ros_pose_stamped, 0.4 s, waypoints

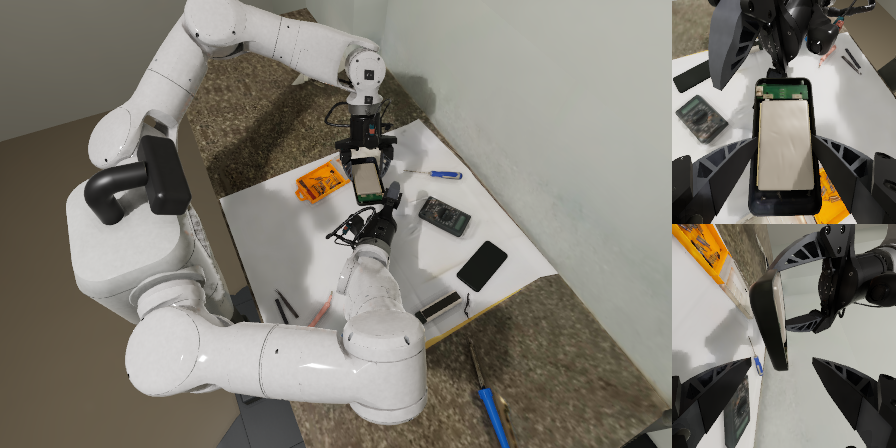R 494 15 148, 68 73 -13, 16 3 99, 80. L 463 101 150, -14 -46 -88, -96 29 1, 75. Camera 147 -402 919, 21 46 -86, 91 -42 0
right_pose: {position: {x: 0.4942, y: 0.0154, z: 0.1479}, orientation: {x: 0.308, y: 0.685, z: 0.625, w: 0.212}}
right_gripper: {position: 0.0800}
left_pose: {position: {x: 0.4630, y: 0.1011, z: 0.1503}, orientation: {x: 0.580, y: -0.776, z: 0.147, w: 0.202}}
left_gripper: {position: 0.0748}

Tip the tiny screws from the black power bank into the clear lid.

right_pose: {position: {x: 0.4563, y: 0.0668, z: 0.1468}, orientation: {x: 0.207, y: 0.704, z: 0.652, w: 0.191}}
left_pose: {position: {x: 0.4629, y: 0.1011, z: 0.1501}, orientation: {x: 0.580, y: -0.775, z: 0.147, w: 0.202}}
left_gripper: {position: 0.0336}
